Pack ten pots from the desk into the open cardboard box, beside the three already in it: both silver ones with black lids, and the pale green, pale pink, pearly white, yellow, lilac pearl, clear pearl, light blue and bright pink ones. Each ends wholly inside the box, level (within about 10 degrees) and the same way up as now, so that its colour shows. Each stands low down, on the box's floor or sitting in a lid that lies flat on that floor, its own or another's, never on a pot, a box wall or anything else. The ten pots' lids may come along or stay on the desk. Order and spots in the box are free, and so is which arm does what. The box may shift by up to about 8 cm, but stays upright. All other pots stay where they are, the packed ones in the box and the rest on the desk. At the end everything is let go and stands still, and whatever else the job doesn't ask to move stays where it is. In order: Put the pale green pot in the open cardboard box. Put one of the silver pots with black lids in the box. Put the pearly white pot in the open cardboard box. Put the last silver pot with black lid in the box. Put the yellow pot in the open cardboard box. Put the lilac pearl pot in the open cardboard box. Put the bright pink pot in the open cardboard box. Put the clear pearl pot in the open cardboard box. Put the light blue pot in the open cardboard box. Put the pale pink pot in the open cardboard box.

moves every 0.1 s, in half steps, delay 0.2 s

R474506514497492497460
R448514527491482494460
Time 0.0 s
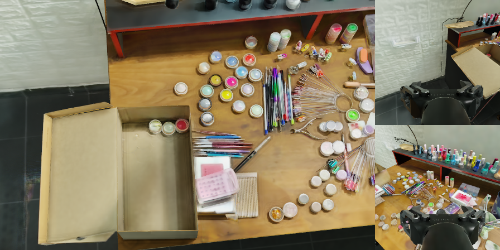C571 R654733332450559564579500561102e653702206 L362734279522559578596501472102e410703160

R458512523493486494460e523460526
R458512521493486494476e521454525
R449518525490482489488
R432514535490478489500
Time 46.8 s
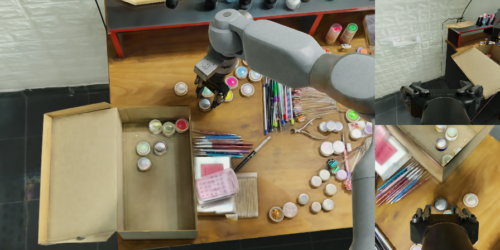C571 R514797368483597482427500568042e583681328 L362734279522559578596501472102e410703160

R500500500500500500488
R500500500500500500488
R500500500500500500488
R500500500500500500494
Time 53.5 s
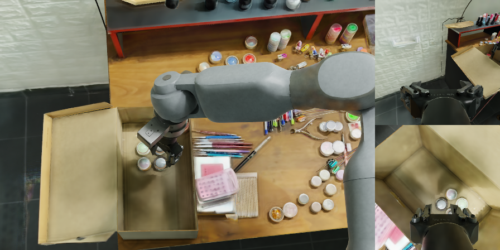C571 R484782325484597481426501567048e576672328 L362734279522559578596501472102e410703160

R541414553501496502500
R555432564501494502500
R560460570502496500500e547490493
R553476564502496500500e536500496
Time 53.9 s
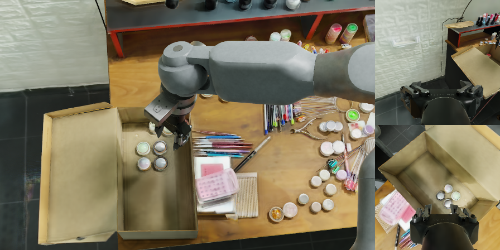C571 R492765334484597480423501564048e584662326 L362734279522559578596501472102e410703160

R547486554
R548494557500498500500
R552500559500496500500
R552502558500496500500
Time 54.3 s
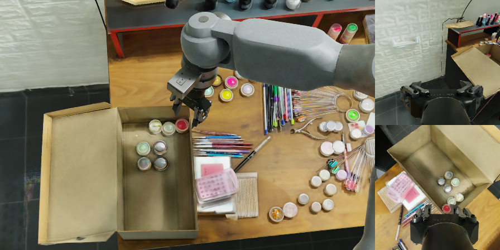C571 R502762345485597480421500561048e590661325 L362734279522559578596501472102e410703160

R551510555500496498500
R551516555e504500499
R551520555500496500500e502500500
R549526555
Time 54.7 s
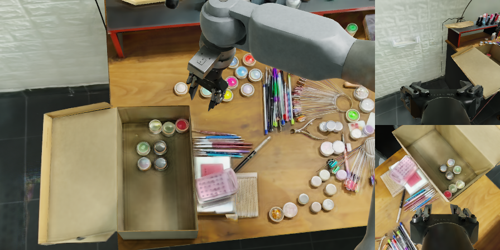C571 R513765358486597479418500557048e593663325 L362734279522559578596501472102e410703160

R545532552500498500500
R546540548498496500500
R543546543
R536552539500498498500e486524507
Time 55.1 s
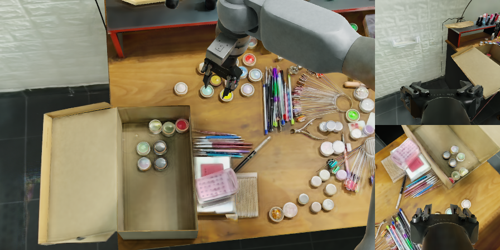C571 R522771368486597479416500555048e592666326 L362734279522559578596501472102e410703160

R530552532e482522506
R520534521500498500500
R512530511
R504532507
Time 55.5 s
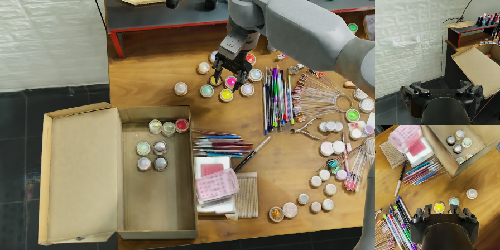C571 R527779373487597479415501553048e590671327 L362734279522559578596501472102e410703160

R503534503
R503528503
R503522503
R503518503e487500501
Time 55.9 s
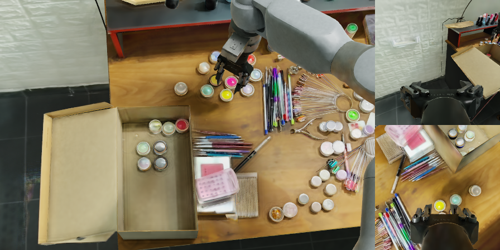C571 R528786374487597479415500553048e589674327 L362734279522559578596501472102e410703160

R501514502500498500500e485498501
R503510503
R501508504
R503512503
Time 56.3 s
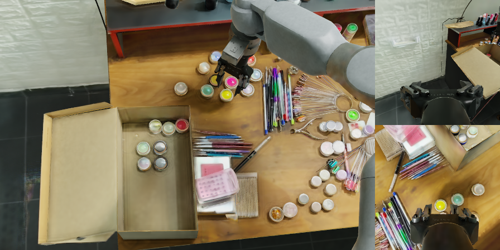C571 R528788374487597479415500552048e587675328 L362734279522559578596501472102e410703160

R501512502
R500506500
hold
hold
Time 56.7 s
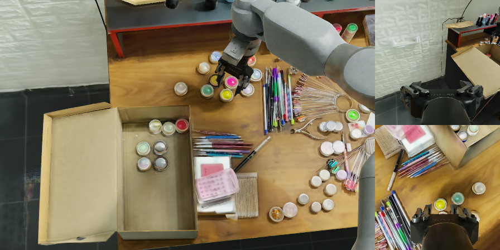C571 R529790375487597479415500552048e587676328 L362734279522559578596501472102e410703160

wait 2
R502510500
R502520500
R502522499
R500518498
R500514500
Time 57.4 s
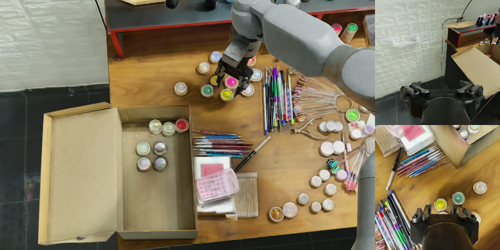C571 R529793375487597479415500552048e586678328 L362734279522559578596501472102e410703160

R500514500
R500512500
R500512500
R500512500
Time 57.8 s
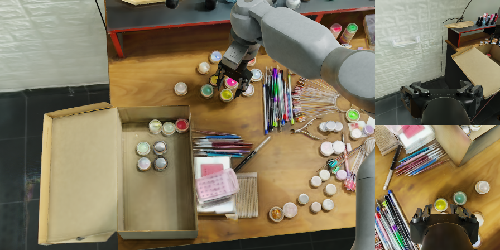C571 R529796375487597479415500552048e586680328 L362734279522559578596501472102e410703160

R500508498
R500504498
hold
hold
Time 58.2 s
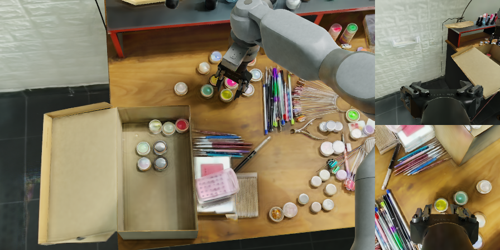C571 R529797375487597479415500552048e585680328 L362734279522559578596501472102e410703160

hold
R500500500500500500494
R500500500500500500494
R500500500500500500488
R500500500500500500488
R500500500500500500488
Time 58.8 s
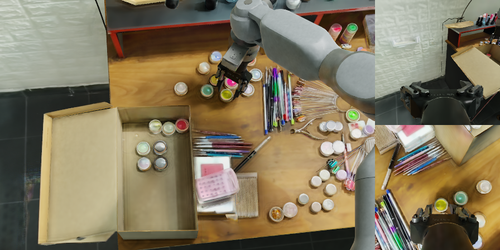C571 R529797375487597479415500552039e585680328 L362734279522559578596501472102e410703160

R500500500500500500488
R500500500500500500494
R500500500500500500494
R500476500500500500494
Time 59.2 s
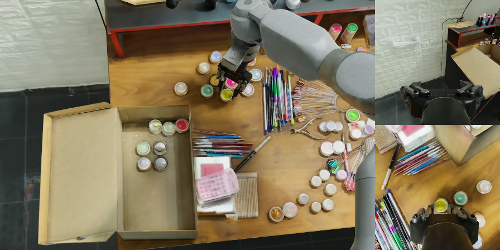C571 R529797375487597479415500552036e586680328 L362734279522559578596501472102e410703160

R500450500500500500504
R494412501
R488390497502504500500
R472388479502506500500
